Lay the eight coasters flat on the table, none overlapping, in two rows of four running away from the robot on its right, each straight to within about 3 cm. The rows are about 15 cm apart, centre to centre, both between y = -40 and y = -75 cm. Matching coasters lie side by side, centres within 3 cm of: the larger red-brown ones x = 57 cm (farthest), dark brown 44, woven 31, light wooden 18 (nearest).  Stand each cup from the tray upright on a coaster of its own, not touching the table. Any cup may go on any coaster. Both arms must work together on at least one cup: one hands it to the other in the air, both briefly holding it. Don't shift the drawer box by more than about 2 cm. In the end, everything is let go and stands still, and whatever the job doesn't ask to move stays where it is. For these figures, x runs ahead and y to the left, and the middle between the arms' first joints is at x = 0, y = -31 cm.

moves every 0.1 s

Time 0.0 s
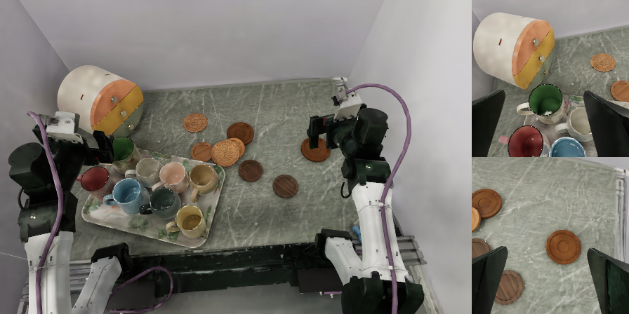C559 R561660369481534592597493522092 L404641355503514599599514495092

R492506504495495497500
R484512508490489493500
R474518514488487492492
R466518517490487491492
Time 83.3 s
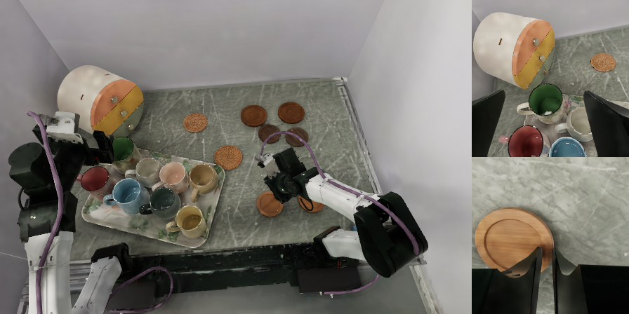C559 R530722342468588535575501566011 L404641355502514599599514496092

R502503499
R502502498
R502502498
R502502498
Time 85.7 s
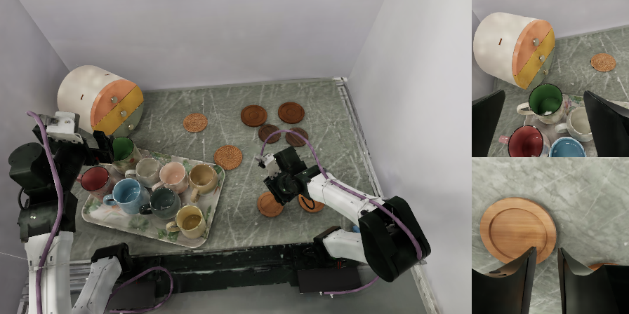C559 R531720340470590532575502566024 L404641355502514599599514496092

R470453535502498501512
R466472535500498500512
R469491529497498498509
R469498529497499498513
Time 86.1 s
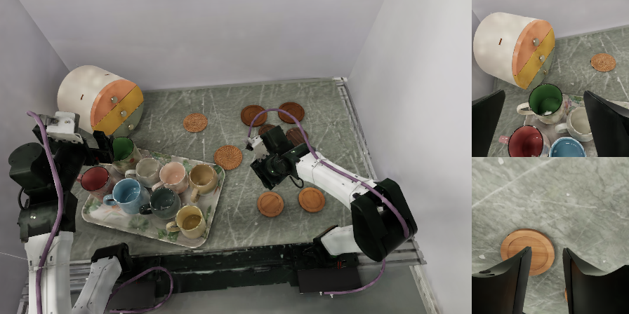C559 R521709350468590531572502569037 L404641355502514599599514496092

R466495534500499500512
R464492539502499501509
R462494540502499501512
R462495541502499501512
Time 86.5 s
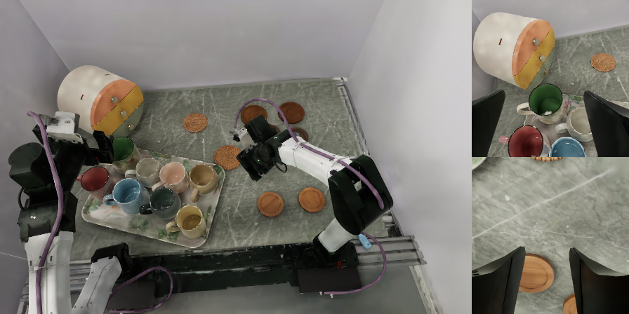C559 R511709360469590529571502570055 L404641355502514599599514496092

R461496540502499501509
R461496539502499501512
R462496538502499501512
R462497538502499501508
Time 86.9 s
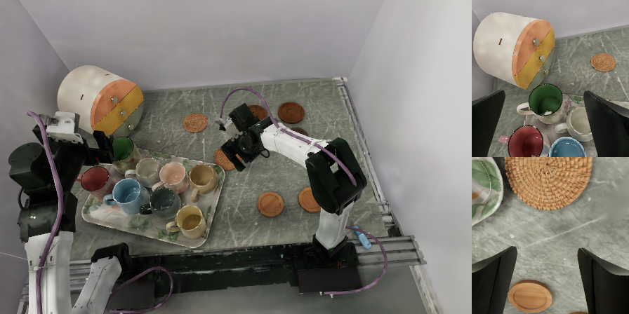C559 R500709371468590529570502571070 L404641355502514599599514496092

R462498538501499501513
R462500537501499500512
R465500533501499500509
R467504530500498500511
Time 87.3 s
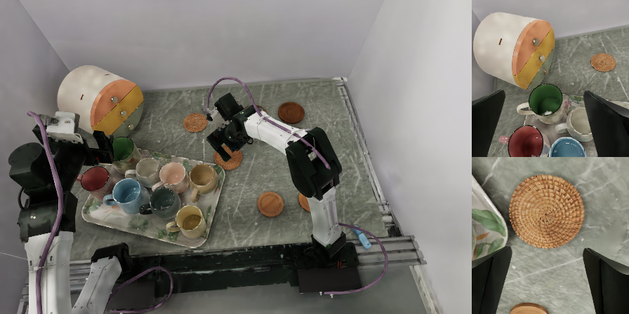C559 R490710381467590529569502573084 L404641355502514599599514496092

R470505527500498500510
R472506525500498500507
R477506518
R482508512
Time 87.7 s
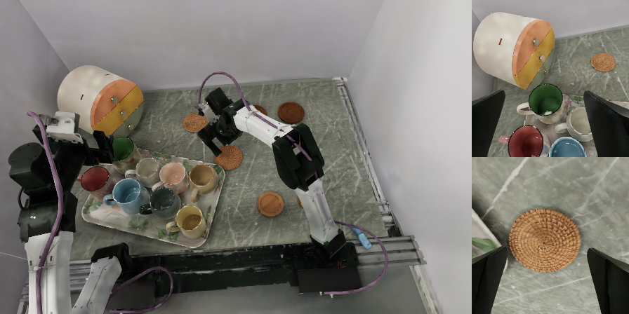C559 R483713388468590528568502573092 L404641355502514599599514496092

R485509509
R486509509
R486509509
R486507509502498501500
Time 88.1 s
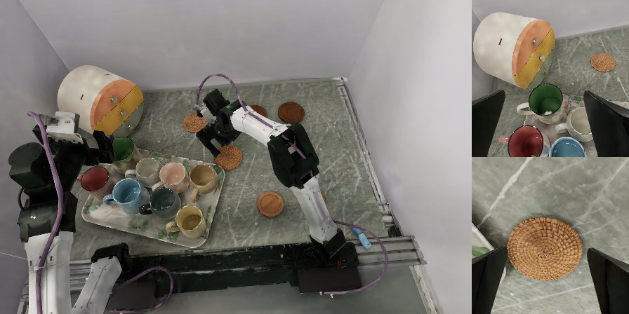C559 R482716389469591526568502573092 L404641355502514599599514496092

R485505509502498501500
R484504510503498501500
R485505510503498502500
R487504508502498501500
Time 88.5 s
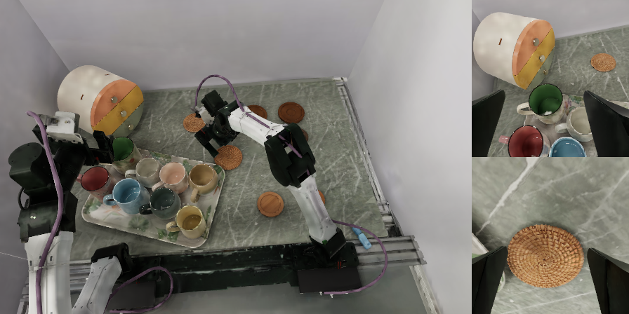C559 R481718390469591526568502574092 L404641355502514599599514496092

R488502507502498501500
R488500508503498502500
R490499506503498502500
R490498505503498502500
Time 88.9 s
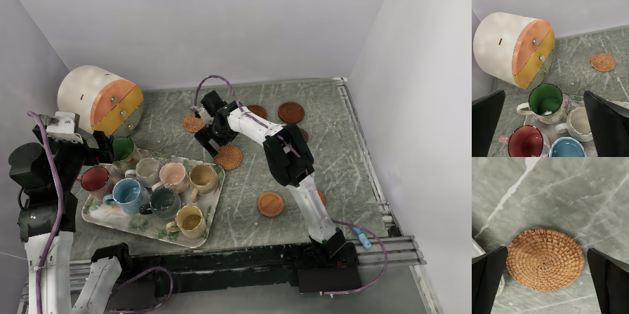C559 R480719391469591526568502574092 L404641355502514599599514496092

R490498505503498502500
R491498505503498501500
R492498506503499501500
R494499506
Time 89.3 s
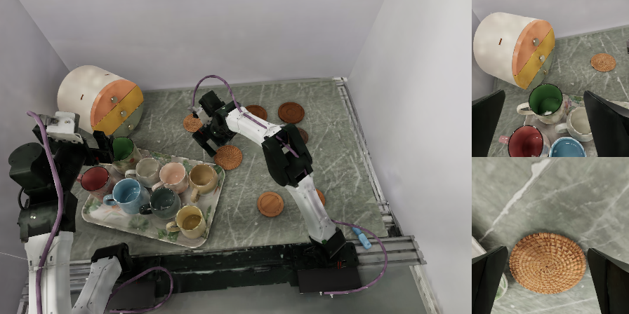C559 R478719391468591527567502575092 L404641355502514599599514496092

R498499504
R501500502
hold
hold
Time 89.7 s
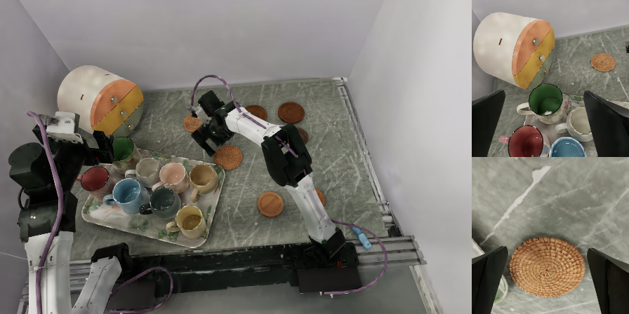C559 R477719392467590528566501575092 L404641355502514599599514496092

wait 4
R501506498499500501500
R500514498
R500520496497500500500
R501523495496500499500
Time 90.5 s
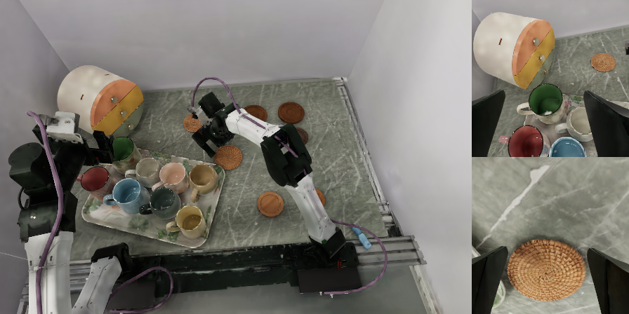C559 R477721392467590528567501575092 L404641355502514599599514496092

R501525495496500499500
R502527494496500498500
R503527493495500498500
R503528493495500498500
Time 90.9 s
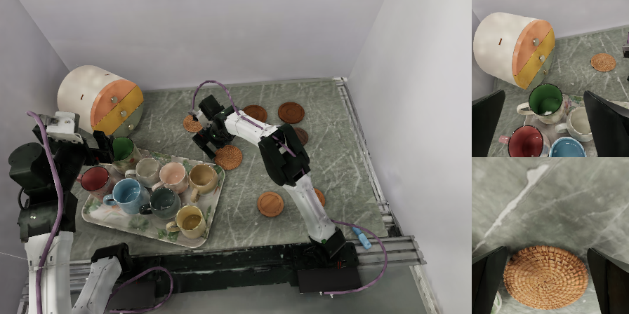C559 R477724392468591528567501575092 L404641355502514599599514496092

R504528492495500498500
R504527492495500498500
R516524489495500497500
R529521486494500497500
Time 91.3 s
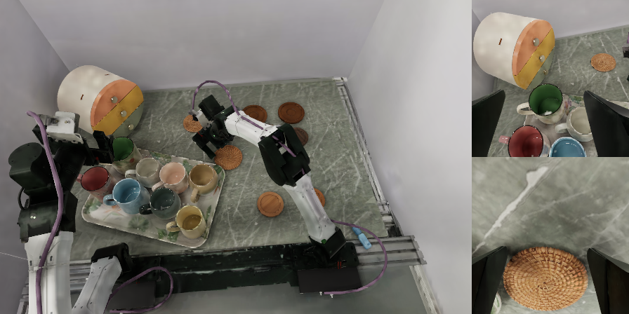C559 R477724392467590529567501575092 L404641355502514599599514496092

R540519481494499497500
R549518476492497495500
R559517473490498493500
R567515471489498492500
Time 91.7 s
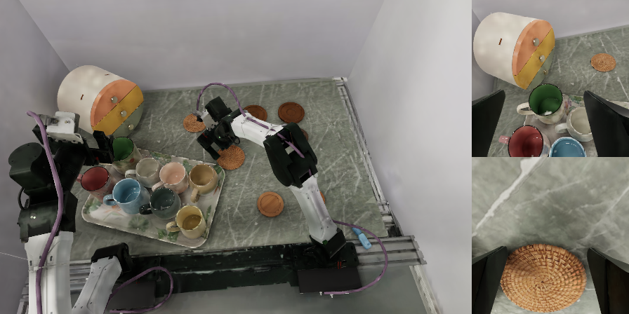C559 R480724392464588531565500576092 L404641355502514599599514496092

R563517468488498492500
R563514470488498490500
R551514473489497492500
R553515467489496493500
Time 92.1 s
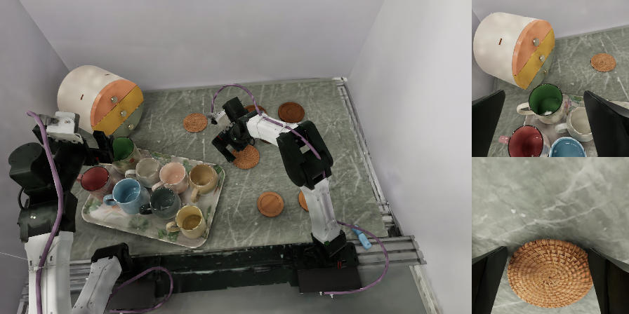C559 R495724389464589528562501578092 L404641355502514599599514496092

R559514465489496493500
R561513465489497492500
R560515465489497492500
R558514466489497493500
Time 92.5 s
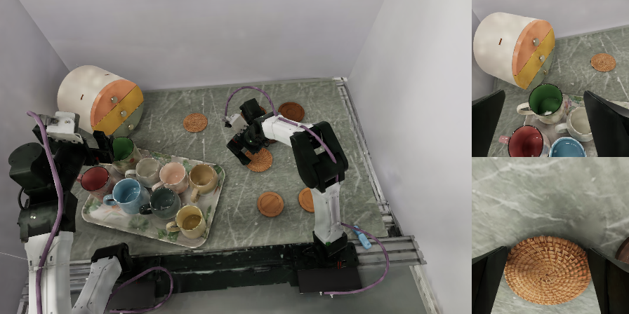C559 R508724386465590525560501580092 L404641355502514599599514496092

R557516466489497493500
R557515465489498493500
R557517465489498492500
R558515463488499492500
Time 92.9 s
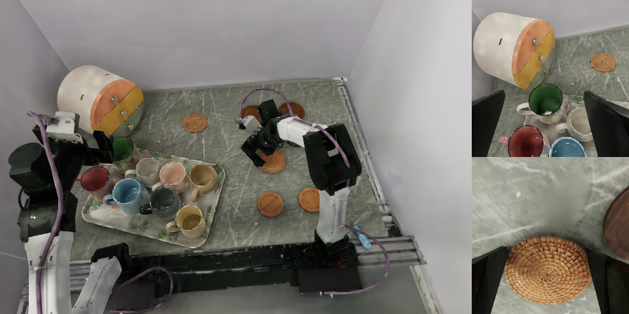C559 R521724384465590525559501581092 L404641355502514599599514496092

R559512462488499492500
R561509460488499491500
R561509459488499492500
R556510461488498492500
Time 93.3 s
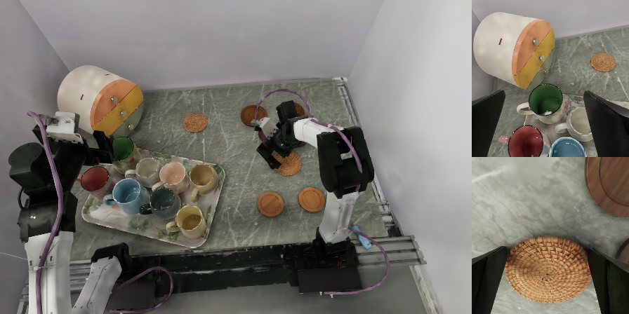C559 R535724381468592524560501580092 L404641355502514599599514496092

R547511463489498493500
R539511465489498494500
R528511468490498494500
R527510468490498494500
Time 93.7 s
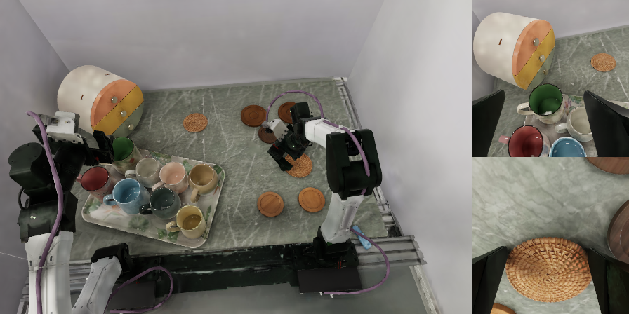C559 R544724379469592523560500580092 L404641355502514599599514496092

R525509468490498494500
R526509468489498494500
R526509469489499494500
R524509470490499495500
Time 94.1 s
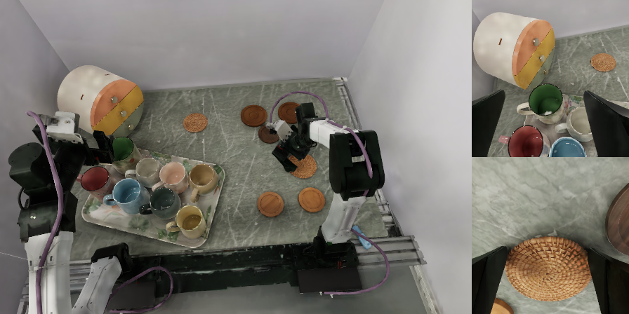C559 R547724378469593522559500581092 L404641355502514599599514496092

R522507470490499495500
R522507470490499495500
R520508471490499495500
R516508472490499495500
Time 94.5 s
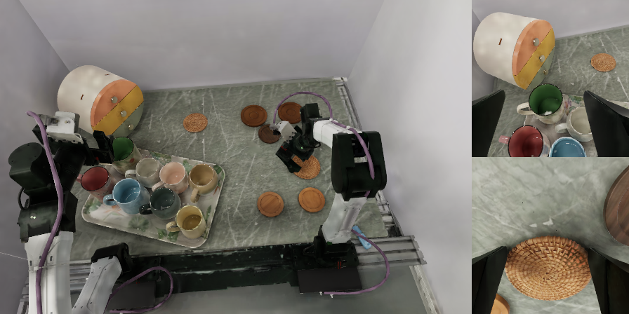C559 R550724377470593521559500581092 L404641355502514599599514496092

R513508473491500496500
R512507473491500496500
R512507473491500496500
R500500500500500500500
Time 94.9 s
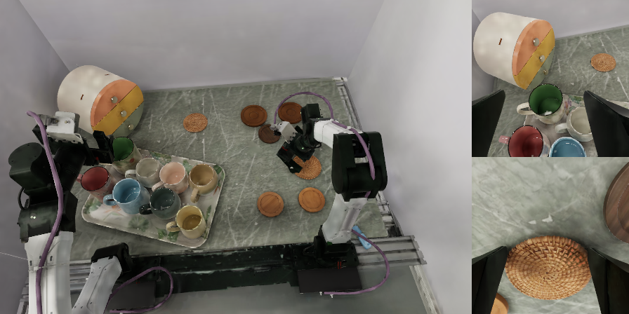C559 R551724377471593521558500581092 L404641355502514599599514496092

R500500500
hold
hold
R502500499
R502500499
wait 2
R499489501501504500500 L504506507498495498500
R497479503502507501500 L508512515496491497500
R499466501503509501500 L513521525496490496500
R503455499504510502500 L512527532496489496500
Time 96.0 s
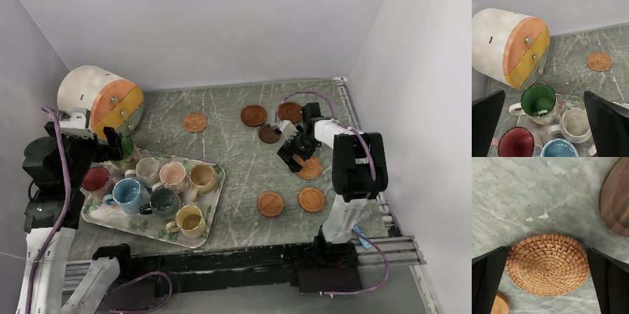C559 R552722377473593523561498579092 L409645359501518598599512497092

R504446497504510503500 L507530535498487497500
R502456495503508503500 L502520526500488498500
R507462490501510504500 L505515526502490497500
R510467484500513504500 L507513527503490497500
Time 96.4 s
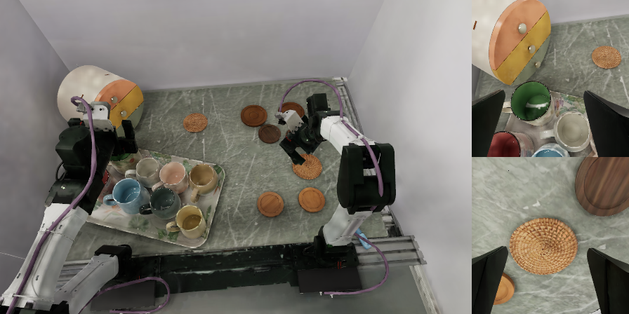C559 R554710378474592531566494575092 L411655368493525597599511504092

R514464481501515505500 L512515532504491497500
R511467485502513504500 L511517526502493497500
R511465485503514504500 L510519526502493497500
R511467483502515505500 L511516527503492496500
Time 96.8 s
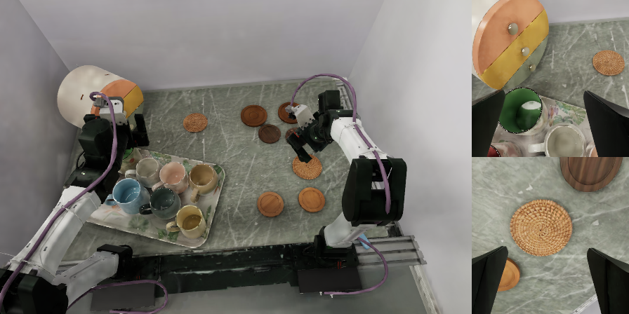C559 R559701375476590537575492566092 L415661377488526596599511509092

R514465481503516505500 L515517531503492496500
R517460481504518506500 L518524534501492496500
R518457481505518506500 L517522534501492496500
R516459482504518506500 L515513533504492496500
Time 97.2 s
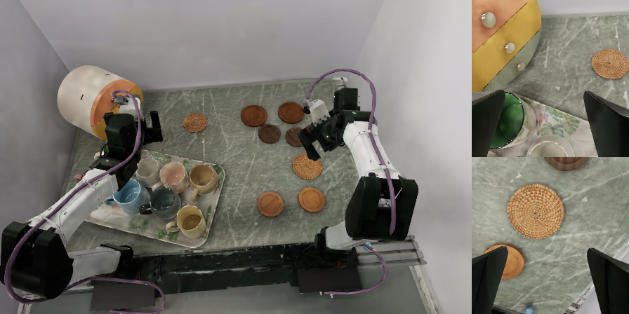C559 R566691371481587545585491553092 L420674386484531594598511514092

R515459482505518506500 L516506534505492495500
R514460481505518506500 L517502536507491495500
R513462481505517506500 L517501536507492495500
R514462482505517506500 L518506536505492495500
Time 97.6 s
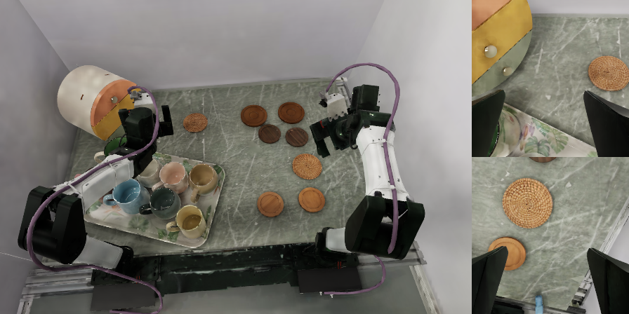C559 R572681367486583553592491538092 L425681396479532592598510519092

R514462483505517506500 L518509535504492495500
R513465484505517506500 L518508534504492495500
R510468485505517506500 L519510534504492495500
R508472486505517506500 L519513534503492496500
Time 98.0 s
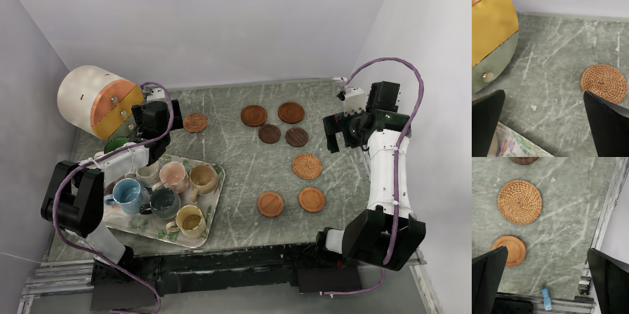C559 R578672364493580559597492523092 L430688406474533591597508525092

R506474487505517506500 L518513534503492496500
R503481491504513505500 L519515534503492496500
R500486494503509504500 L519516533502492496500
R497491496502505504500 L519515533502492496500
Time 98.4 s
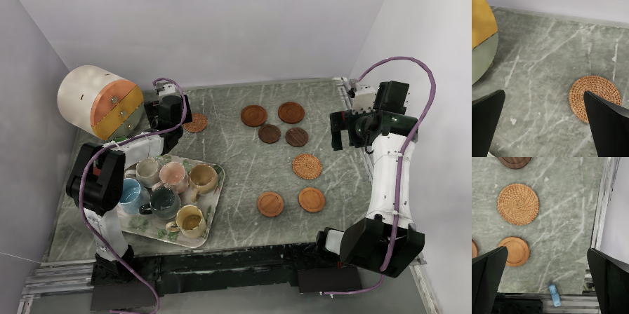C559 R580668362498578562599494512092 L435695417470534589595506530092

R497493496502503503500 L519518532501492496495
R497492497502502503500 L518522530500492497495
R497492497502502503500 L517525527498492498500
R497493498502501502500 L516530525497492498500
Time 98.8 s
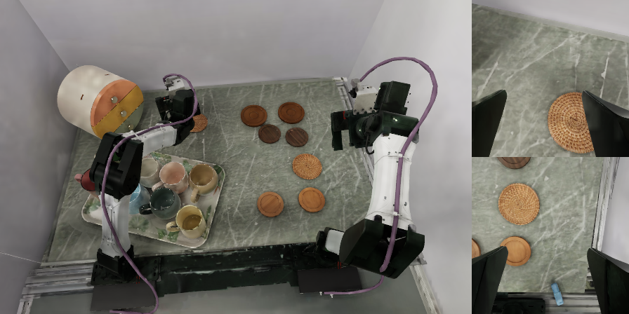C559 R580668361498578562599495509092 L440702428466533588593502536088

R497494499 L515531522496492498500
R497497500 L512528518496492499500
R497499500 L508523511496493499500
R498500501 L505520505496493500500
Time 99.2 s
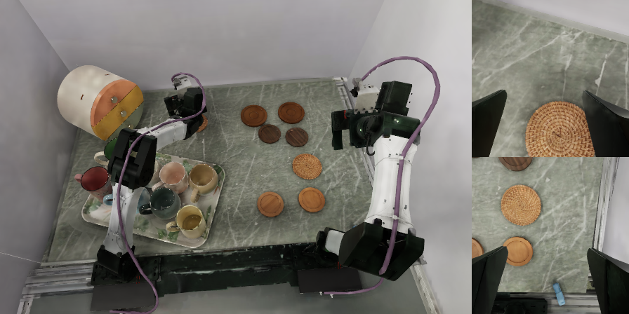C559 R579666361498577563599496509092 L444710435462536585591501541088

L503518502497494500500
L503516502497494500500
L503516500497494500500
L502515499497495500500
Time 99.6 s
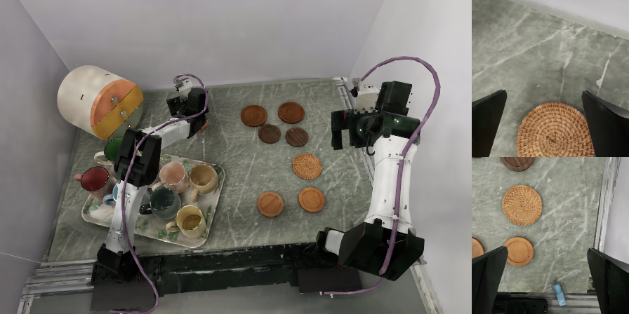C559 R579666361497577563599496509092 L444714437459538583590500544088

L502512499498495500500
L502511499498495500500
L502510500498495500500
L502510499498496501500
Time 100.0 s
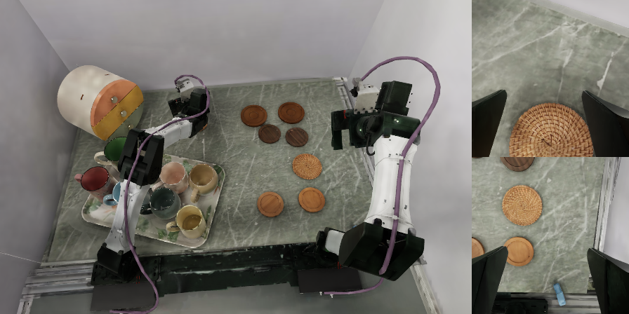C559 R579666361497577563599496509092 L445717438457539581588499547088

L502508497498497501500
L501506496498497502500
L501504497498498502500
L501502497
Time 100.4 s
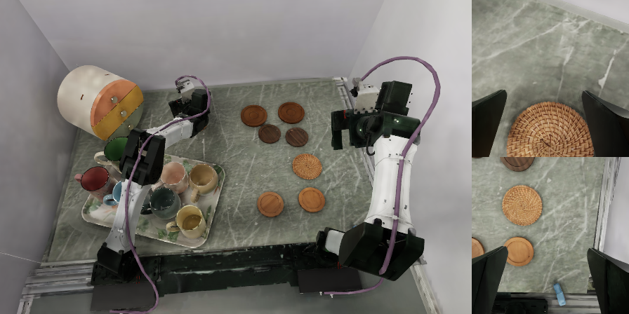C559 R579666361497577563599496509092 L445718438456540581588500548088

L501502497
L501502497
L501502498
L500502498
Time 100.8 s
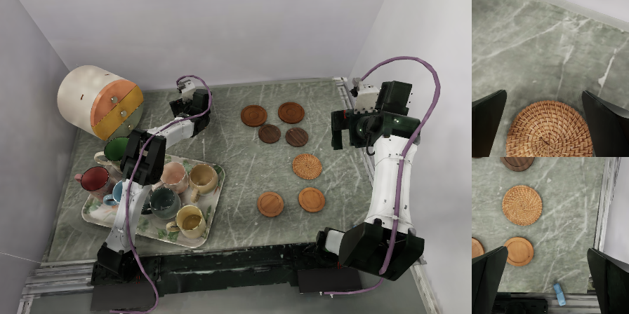C559 R579666361497577563599496509092 L445718437455540580587501549088

L499502499
L498501499
hold
hold
